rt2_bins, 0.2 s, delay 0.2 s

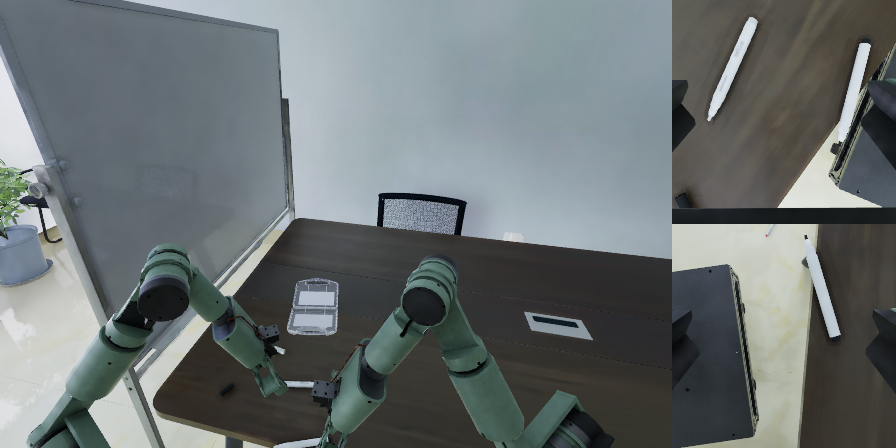R 417 27 137, 6 40 -91, 99 -14 1, 75. L 533 119 137, 16 -38 -91, -92 -39 0, 75. Base. Head 0 28. Camera 97 3 703, 89 0 -46, 0 -100 0

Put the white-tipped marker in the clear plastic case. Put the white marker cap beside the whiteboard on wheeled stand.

0 128 128 128 128 128 128 0 128 128 128 128 128 128 0 136 127 129 128 128
